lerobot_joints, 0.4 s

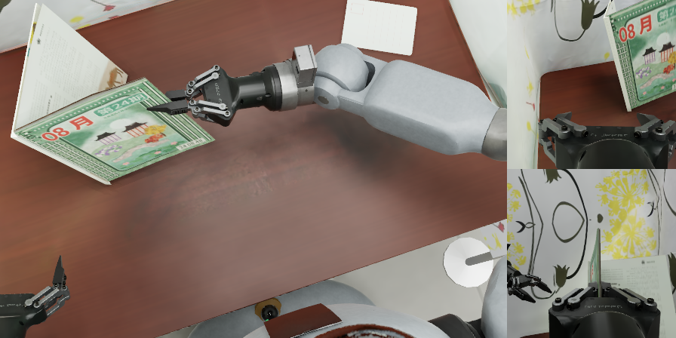R joints -25 53 -44 82 64 20 -44, 451 91 245, 11 98 15, 99 -9 -12, 6. L joints 129 -71 -75 -137 -29 30 30, 304 341 183, 79 -21 -57, -27 -96 -2, 102. Camera 104 46 1256, 20 -7 -98, -31 -95 0
{"right_j1.pos": -24.8, "right_j2.pos": 52.8, "right_j3.pos": -43.5, "right_j4.pos": 82.5, "right_j5.pos": 64.4, "right_j6.pos": 20.3, "right_j7.pos": -43.7, "right_grip.pos": 6, "left_j1.pos": 129.3, "left_j2.pos": -70.6, "left_j3.pos": -74.7, "left_j4.pos": -136.8, "left_j5.pos": -28.6, "left_j6.pos": 30.1, "left_j7.pos": 29.9, "left_grip.pos": 100}

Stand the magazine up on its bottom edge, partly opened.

{"right_j1.pos": -32.7, "right_j2.pos": 54.1, "right_j3.pos": -38.6, "right_j4.pos": 76.2, "right_j5.pos": 64.3, "right_j6.pos": 31.6, "right_j7.pos": -52.5, "right_grip.pos": 0, "left_j1.pos": 129.3, "left_j2.pos": -70.6, "left_j3.pos": -74.7, "left_j4.pos": -136.8, "left_j5.pos": -28.6, "left_j6.pos": 30.1, "left_j7.pos": 29.9, "left_grip.pos": 100}
